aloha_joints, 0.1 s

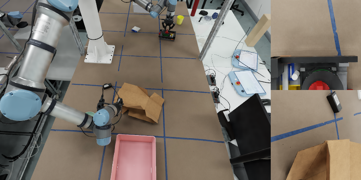R joints 54 -111 77 32 131 -78, 287 -626 117, 21 67 -71, 22 67 71, 4. L joints -55 -131 -70 -101 -126 54, 664 317 88, 0 0 -100, -98 19 0, 33. Camera 413 -1115 1010, -4 57 -82, 100 6 0
[-0.961, -2.280, -1.228, -1.763, -2.191, 0.950, 0.37, 0.943, -1.938, 1.349, 0.564, 2.284, -1.366, 0.04]

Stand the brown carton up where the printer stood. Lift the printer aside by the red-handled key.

[-0.983, -2.283, -1.297, -1.671, -2.207, 0.961, 0.19, 0.839, -1.955, 1.364, 0.568, 2.181, -1.363, 0.00]
